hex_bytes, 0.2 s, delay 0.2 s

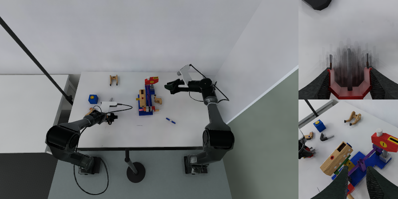R 116 708 496, -75 54 39, 59 27 76, 26. L -257 953 406, 1 93 36, 100 0 -1, 47. Camera 980, 1 87 50, 100 -1 0

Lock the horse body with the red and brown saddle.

800800800800800800B8885B8186FB80F7FB87DFE1
